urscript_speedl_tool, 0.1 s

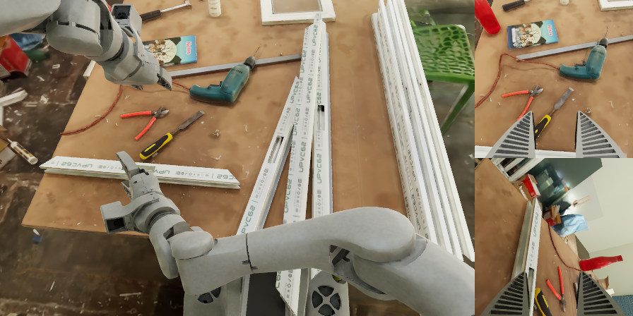R -322 707 409, -57 38 73, 6 -87 49, 74. L -230 574 562, 2 88 47, 100 1 -6, 61. Camera 833, -5 85 52, 100 6 0

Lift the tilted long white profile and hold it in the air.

speedl(in_tool([-0.010, 0.001, 0.003, 0.00, 0.00, 0.00]), a=5) # right
rq_move(96) # right
speedl(in_tool([0.000, 0.000, 0.000, 0.00, 0.00, 0.00]), a=5) # left
rq_move(122) # left
